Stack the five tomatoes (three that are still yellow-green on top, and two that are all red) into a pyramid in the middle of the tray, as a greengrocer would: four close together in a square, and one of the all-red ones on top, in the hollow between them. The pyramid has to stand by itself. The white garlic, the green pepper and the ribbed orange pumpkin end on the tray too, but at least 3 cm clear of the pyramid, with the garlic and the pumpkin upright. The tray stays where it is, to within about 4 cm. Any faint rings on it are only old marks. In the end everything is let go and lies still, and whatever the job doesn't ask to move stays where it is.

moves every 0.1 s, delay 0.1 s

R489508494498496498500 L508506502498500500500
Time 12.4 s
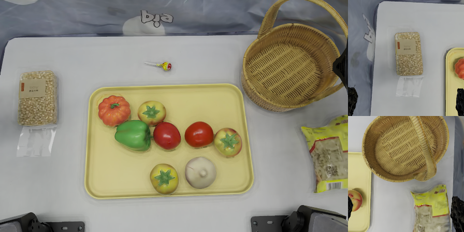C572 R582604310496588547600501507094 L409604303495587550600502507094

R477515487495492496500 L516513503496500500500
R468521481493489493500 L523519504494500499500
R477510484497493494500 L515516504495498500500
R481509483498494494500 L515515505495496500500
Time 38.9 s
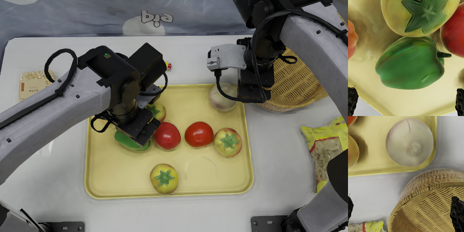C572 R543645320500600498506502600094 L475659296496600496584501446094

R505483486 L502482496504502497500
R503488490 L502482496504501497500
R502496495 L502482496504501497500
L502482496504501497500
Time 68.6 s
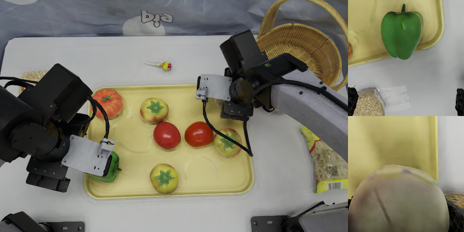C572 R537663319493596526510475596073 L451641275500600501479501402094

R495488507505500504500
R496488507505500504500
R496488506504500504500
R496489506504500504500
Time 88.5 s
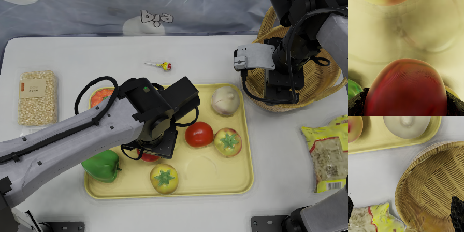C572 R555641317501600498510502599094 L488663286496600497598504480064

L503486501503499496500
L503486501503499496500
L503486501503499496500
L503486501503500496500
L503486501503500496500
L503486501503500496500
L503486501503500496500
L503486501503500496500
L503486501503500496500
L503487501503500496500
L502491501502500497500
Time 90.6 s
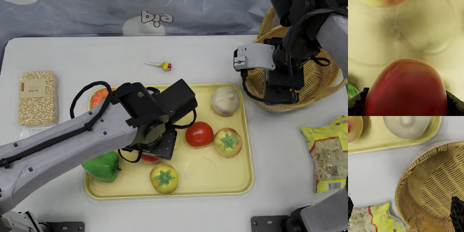C572 R555641317501600498510502599094 L489664286500600501598500480064

L501518501
L500519501
L500519501
L500520501
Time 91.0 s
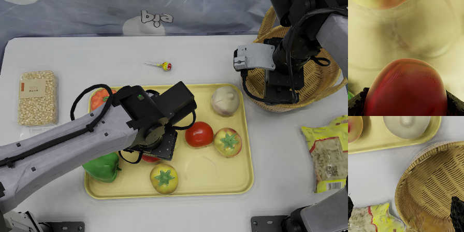C572 R555640317501600498510502599094 L489666286501600502598499480064

L500521500
L499519500498499502500
L498517500498499503500
L498515500498499503500
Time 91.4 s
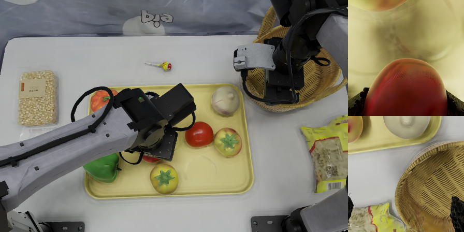C572 R555640317501600498510502599094 L489668286502600502598499480064

L498515499497500503500
L498515499497500503500
L498514499497500503500
L498514499497500503500
L498514499497500503500
L498514499497500503500
L498513499497500503500
L498513499498500503500
L498511499498500502500
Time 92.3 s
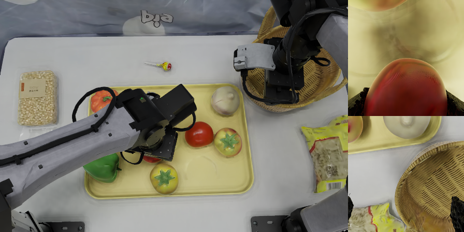C572 R555640317501600498510502599094 L489669286501600501598499480064

L498508500
L498508499
L498508499
L498508499
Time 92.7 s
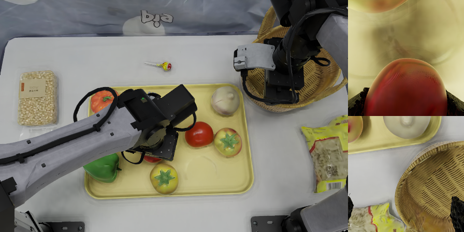C572 R555640317501600498510502599094 L489670286501600502598499480064

L497508499
L497508499
L497508499
L497508499
L497508499
L497507499
L498505499
L500502500
hold
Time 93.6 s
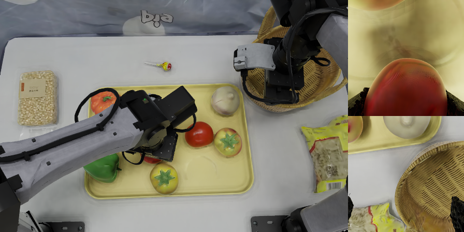C572 R555640317501600498510502599094 L489671286500600501598500480064

hold
L500504501
L500506501
L500508500
L500508500
L500506500
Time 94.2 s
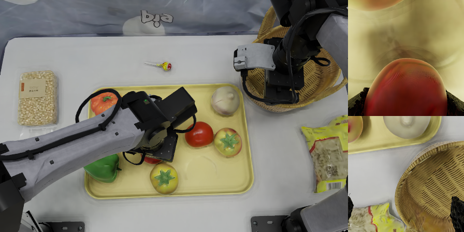C572 R555640317501600498510502599094 L489673286500600500598500480064

L500504501
L500502501
hold
L500502500500500500531
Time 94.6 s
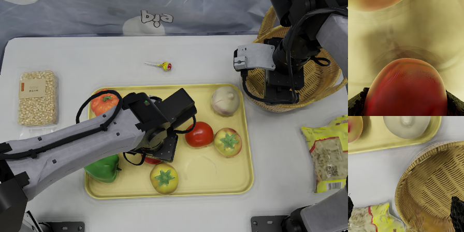C572 R555640317501600498510502599094 L489674286500600501598500480064

L500502500500500501531
L499502500500500501519
hold
hold
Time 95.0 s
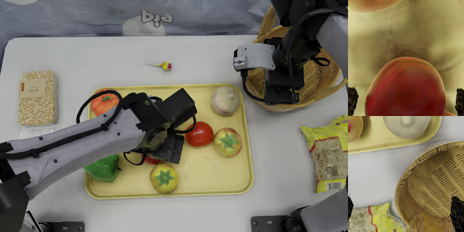C572 R555640317501600498510502599094 L489674286500600501598500480094

hold
L499478500
L499455499
L499433502
L498419506500498499500
L493421516
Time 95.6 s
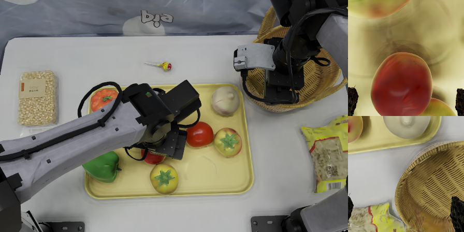C572 R555640317501600498510502599094 L491665288500600501598500480094

L486428525498498502500
L482453533497497503500
L481481534495499506500
L482502527493501507500
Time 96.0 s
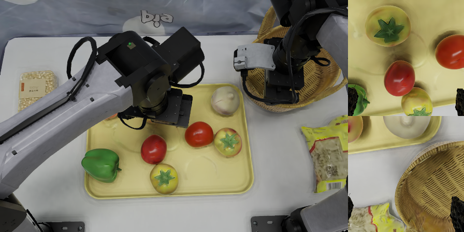C572 R555640317501600498510502599094 L492644302504600506599497486094

L487502518494502506500
L491502512497502503500
L493503508
L494507506
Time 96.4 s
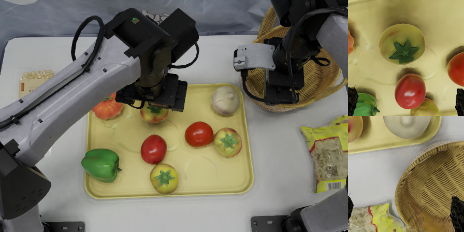C572 R555640317501600498510502599094 L490648308500600502599500485094

L495510508
L496511508
L497511508
L498511507
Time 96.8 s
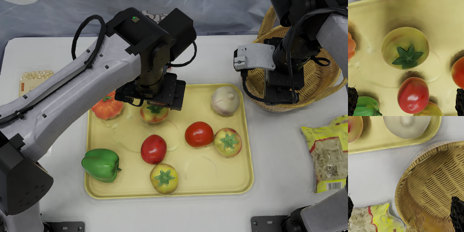C572 R555640317501600498510502599094 L489650309499600501599501485094

L498510508
L498510508
L498509508500500499500
L498506506
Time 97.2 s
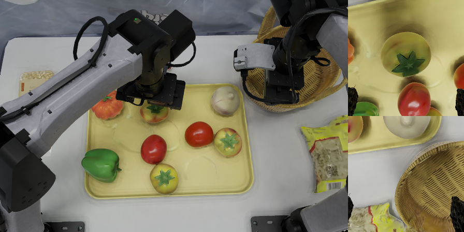C572 R555640317501600498510502599094 L489653311499600501599501485094

L498504504
L498502503
L498502502
L498502502
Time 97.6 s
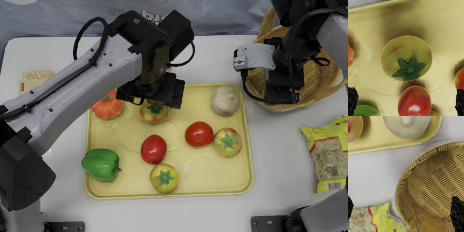C572 R555640317501600498510502599094 L489654311500600501599501485094

L498501502
L498501502
L499501501
hold
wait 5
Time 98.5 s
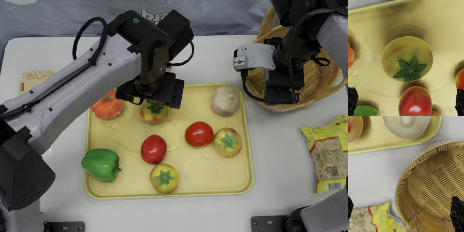C572 R555640317501600498510502599094 L488654312500600501599500485094

hold
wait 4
L500515501
L501528502
L501534502
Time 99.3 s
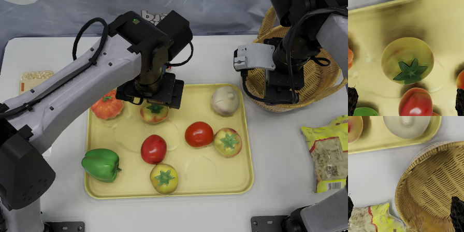C572 R555640317501600498510502599094 L488657311499600500599501485094

L504523505
L505518507503500498500
L505515507503500498500
L503516504
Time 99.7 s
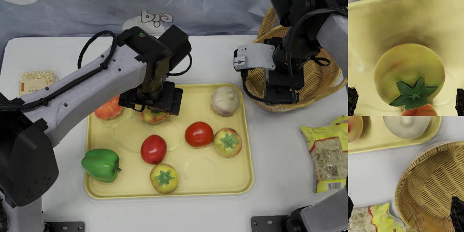C572 R555640317501600498510502599094 L488666311499600499599501485094

L502514504
L502512504
L502510504
L502509503
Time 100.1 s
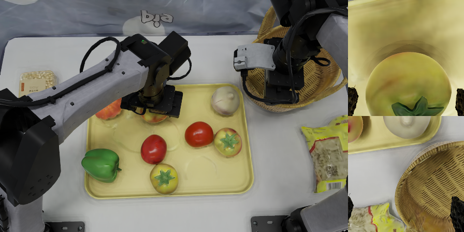C572 R555640317501600498510502599094 L488670312499600499599501485094

L501509502
L501509502
L500507502
L501504502
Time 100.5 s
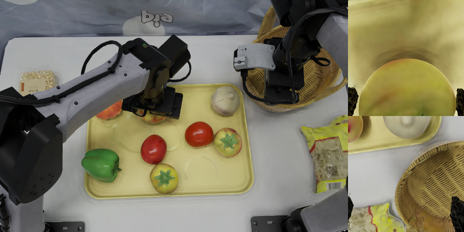C572 R555640317501600498510502599094 L488674312499600500599500485094

L500501502
hold
hold
hold
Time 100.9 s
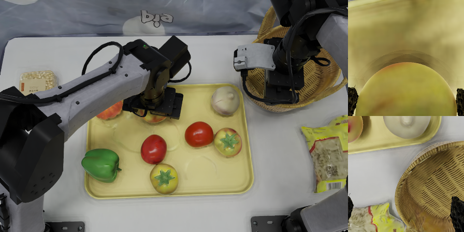C572 R555640317501600498510502599094 L489674312500600500599500485094

L499500501501499500495
L499500501501499500495
L500500500500500501490
L500498501501500500490
L500498501501500500490
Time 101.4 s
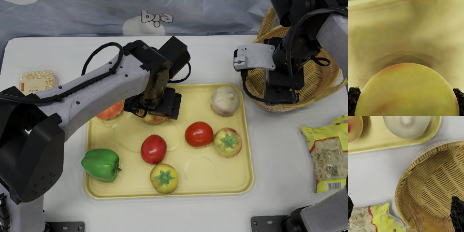C572 R555640317501600498510502599094 L488675312500600500599500485084

L500498501501500500490
L500498501501500500490
L500498501501500500490
L500498500500500500495
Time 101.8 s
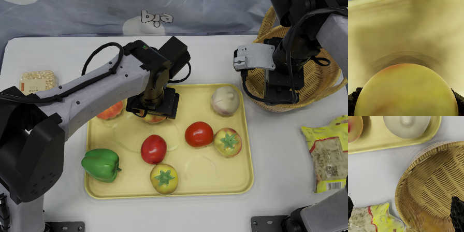C572 R555640317501600498510502599094 L489675312500600500599500485075

L500498500500500500495
L500477500500500500495
L500457500500500500505
L500439498500505500500
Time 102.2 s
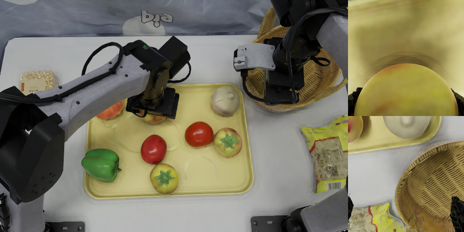C572 R555640317501600498510502599094 L489673312500600500599500485075

L499429496501511500500
L494439482499517501500
L491448470498522502500
L491468471498519502500
